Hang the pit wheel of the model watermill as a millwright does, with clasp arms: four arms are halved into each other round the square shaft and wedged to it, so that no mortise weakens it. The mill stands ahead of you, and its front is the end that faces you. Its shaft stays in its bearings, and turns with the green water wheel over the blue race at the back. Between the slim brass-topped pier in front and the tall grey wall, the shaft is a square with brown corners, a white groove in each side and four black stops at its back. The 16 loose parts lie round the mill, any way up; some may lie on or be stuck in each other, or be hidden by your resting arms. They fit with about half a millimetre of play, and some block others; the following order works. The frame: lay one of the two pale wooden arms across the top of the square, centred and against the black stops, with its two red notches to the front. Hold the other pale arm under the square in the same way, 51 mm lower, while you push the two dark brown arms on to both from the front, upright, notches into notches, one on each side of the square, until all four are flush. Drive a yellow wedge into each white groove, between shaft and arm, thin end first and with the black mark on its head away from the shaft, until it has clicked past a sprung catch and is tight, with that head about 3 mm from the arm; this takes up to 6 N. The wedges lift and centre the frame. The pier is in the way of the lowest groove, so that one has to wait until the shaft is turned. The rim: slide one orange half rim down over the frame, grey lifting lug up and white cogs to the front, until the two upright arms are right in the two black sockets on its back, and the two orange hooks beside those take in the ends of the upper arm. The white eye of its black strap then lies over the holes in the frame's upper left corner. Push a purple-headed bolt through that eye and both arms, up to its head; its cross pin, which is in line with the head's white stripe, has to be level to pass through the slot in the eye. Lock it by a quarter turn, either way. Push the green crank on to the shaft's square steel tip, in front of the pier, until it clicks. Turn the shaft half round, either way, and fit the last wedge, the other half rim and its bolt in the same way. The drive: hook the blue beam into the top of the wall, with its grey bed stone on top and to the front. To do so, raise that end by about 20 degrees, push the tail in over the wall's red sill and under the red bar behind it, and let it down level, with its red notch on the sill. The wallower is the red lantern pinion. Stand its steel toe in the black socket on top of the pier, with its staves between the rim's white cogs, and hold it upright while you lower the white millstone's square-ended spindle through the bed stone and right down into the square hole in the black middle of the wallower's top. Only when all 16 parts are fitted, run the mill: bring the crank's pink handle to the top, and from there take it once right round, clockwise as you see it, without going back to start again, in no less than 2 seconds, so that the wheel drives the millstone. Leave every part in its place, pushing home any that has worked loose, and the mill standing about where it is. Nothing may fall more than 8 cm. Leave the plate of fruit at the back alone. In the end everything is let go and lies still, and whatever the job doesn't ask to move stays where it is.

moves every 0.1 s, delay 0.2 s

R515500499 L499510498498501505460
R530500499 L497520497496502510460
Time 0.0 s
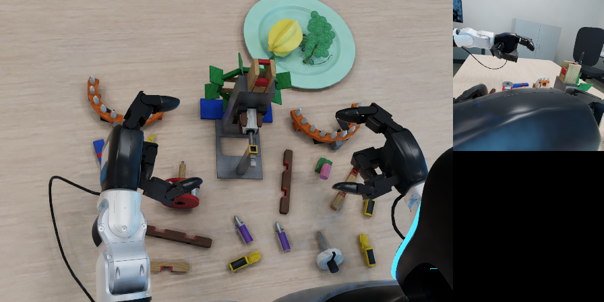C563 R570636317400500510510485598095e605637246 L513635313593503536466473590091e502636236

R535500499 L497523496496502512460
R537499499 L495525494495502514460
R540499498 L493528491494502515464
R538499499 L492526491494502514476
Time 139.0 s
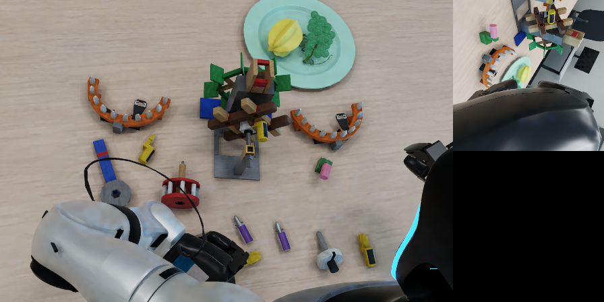C563 R599637316439547564447416510026e630616250 L535673279554581524541500409026e487616275

L506510504
L506508503e512505508
L505507503e513503510
L503507501
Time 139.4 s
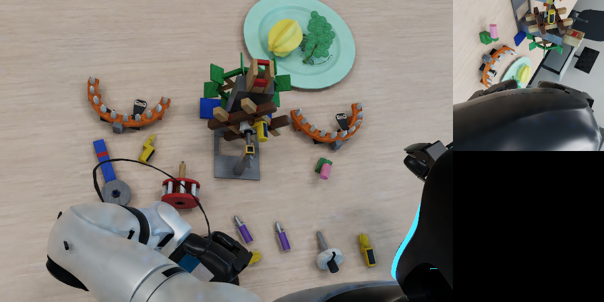C563 R599637316439547564447416510026e630616250 L538676280554580524540500409026e490618276

L501508500
L503507502
L503505501
L502503500e508500506
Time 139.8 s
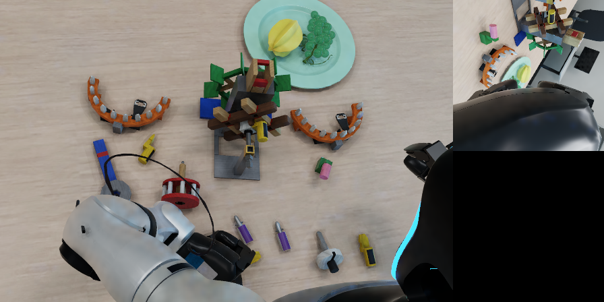C563 R599637316439547564447416510026e630616250 L538678281554581524541500409026e493619278

Le507499506
hold
L499501499499499500476
L500501499500500500476
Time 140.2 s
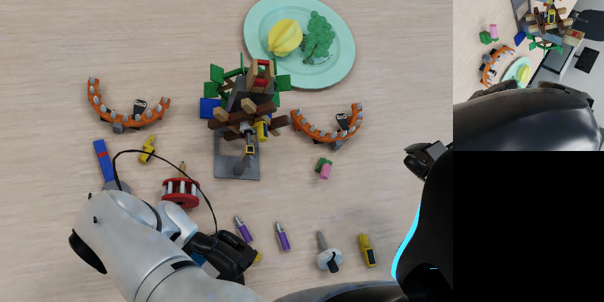C563 R599637316439547564447416510026e630616250 L539679281554580524541500409026e494620279

L500501500500500500486
L500501500500500500489
L500501500500500500489
L500501499500500500489
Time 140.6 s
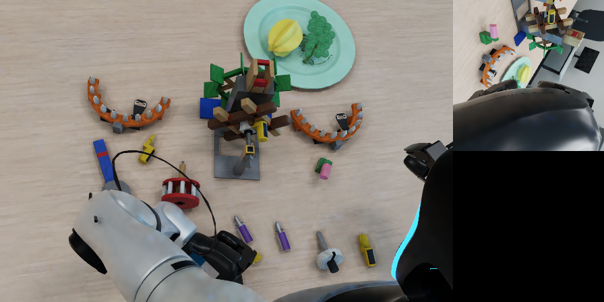C563 R599637316439547564447416510026e630616250 L539679281555580524541499409015e495620279

hold
hold
hold
hold
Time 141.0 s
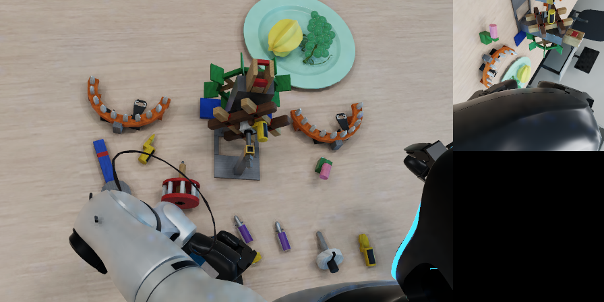C563 R599637316439547564447416510026e630616250 L539679281555580524541499409015e494618280

L500488499
L500476499
L501463499496497497490
L503459498493493494490
L503459503491488491490
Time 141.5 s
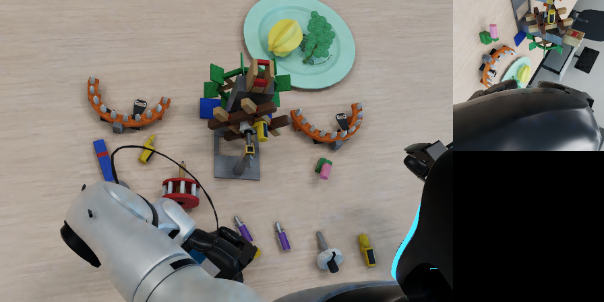C563 R599637316439547564447416510026e630616250 L538673282553581525543500410015e491614280

L503459508490485490490
L503463515490484489490e490481498
L503465518490484488490e492483498
L501471521489484489490
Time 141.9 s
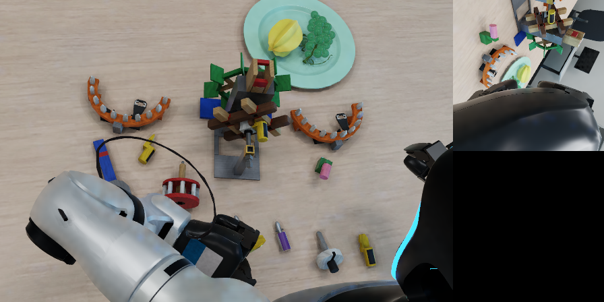C563 R599637316439547564447416510026e630616250 L538659285556579526560484421015e485606279

L499475522489483489490
L500478525490483489490
L500480527491483489490
L499484527491483489490
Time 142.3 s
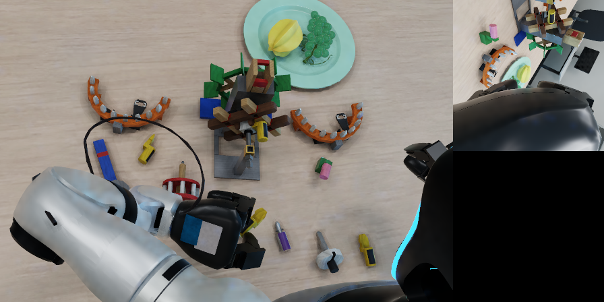C563 R599637316439547564447416510026e630616250 L536652292559576527572467439015e484603278

L497487528491482489490
L497490529492482490490e497507494
L497491530492482490490e498509494
L498493530493483490490
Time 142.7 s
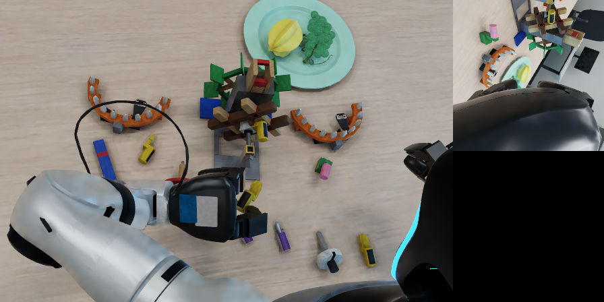C563 R599637316439547564447416510026e630616250 L535650299560574530578453458015e483604278

L499494530495485491490
L500495524496488492490
L500496520498491494490
L500496517499493495490
